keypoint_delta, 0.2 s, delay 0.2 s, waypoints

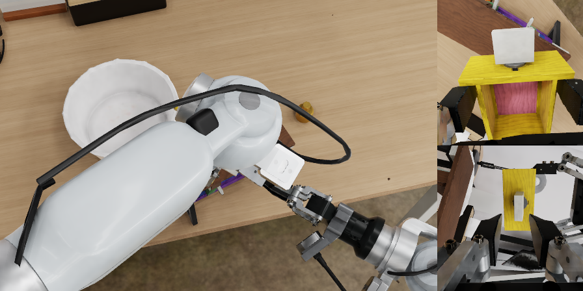R 67 772 331, -86 -2 51, -11 -97 -22, 29. L -8 765 374, -9 93 36, -51 26 -82, 75. Camera 1010, 0 89 45, 100 0 0

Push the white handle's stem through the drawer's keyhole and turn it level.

R523450516534640472485504524 L500500500521489533480511466
